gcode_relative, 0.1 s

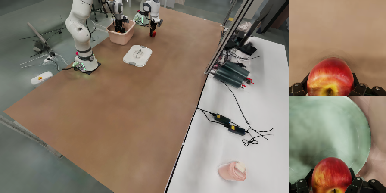R -26 -3 47, 13 -22 -97, 96 -20 18, 68. L 245 284 24, -1 1 -100, 14 -99 -1, 76. Camera 856 -1156 868, -24 55 -80, 88 47 6

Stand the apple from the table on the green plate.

T1 G91 G1 X0.2 Y-0.2 Z-3.0 A0.0 B0.0 C0.0 S28.0
T2 G91 G1 X0.0 Y0.0 Z0.0 A0.0 B0.0 C0.0 S36.0
